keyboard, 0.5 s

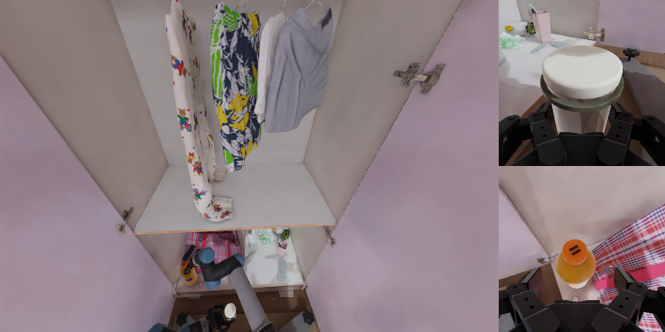R -375 1132 471, -56 80 20, 33 -1 95, 85. L -106 1336 265, 80 43 43, 47 -1 -88, 61. Camera 1463, 1 60 80, 100 -1 0

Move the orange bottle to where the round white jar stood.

R> d1 x1 L> x40
